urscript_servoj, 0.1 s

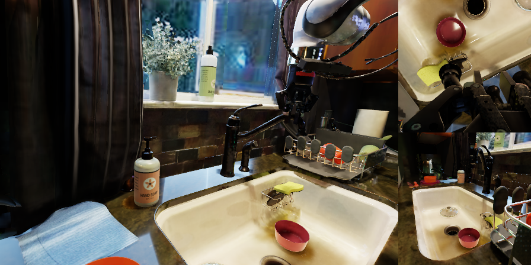R joints -7 -14 8 -130 3 118 24, 481 16 245, 2 2 -100, 44 90 3, 29. Camera 122 614 310, 82 -54 -20, -54 -84 7
servoj([-0.1245, -0.2467, 0.1393, -2.2636, 0.0570, 2.0518, 0.4237])
rq_move(171)

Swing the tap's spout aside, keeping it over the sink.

servoj([-0.1574, -0.1658, 0.0991, -2.1566, 0.0179, 2.0025, 0.3717])
rq_move(170)
